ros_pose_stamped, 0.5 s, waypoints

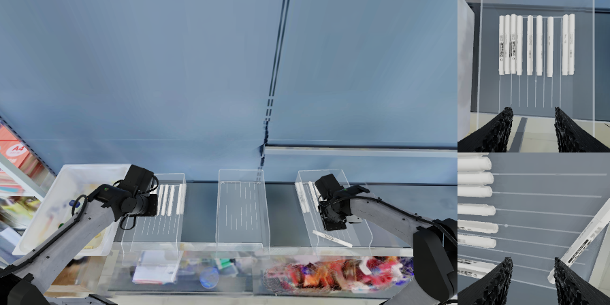R 316 -313 55, 18 -13 -98, -98 -8 -17, 43. L 313 319 159, 41 3 -91, 5 -100 -1, 44. Camera -67 38 890, 65 1 -76, 1 -100 -1
right_pose: {position: {x: 0.3163, y: -0.3130, z: 0.0545}, orientation: {x: -0.726, y: 0.678, z: -0.110, w: 0.016}}
right_gripper: {position: 0.0435}
left_pose: {position: {x: 0.3131, y: 0.3193, z: 0.1591}, orientation: {x: -0.977, y: -0.024, z: -0.210, w: 0.008}}
left_gripper: {position: 0.0443}

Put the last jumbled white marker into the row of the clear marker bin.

right_pose: {position: {x: 0.2834, y: -0.3191, z: 0.0530}, orientation: {x: -0.683, y: 0.722, z: -0.104, w: -0.037}}
right_gripper: {position: 0.0436}
left_pose: {position: {x: 0.3133, y: 0.3190, z: 0.1584}, orientation: {x: -0.978, y: -0.028, z: -0.209, w: 0.004}}
left_gripper: {position: 0.0454}
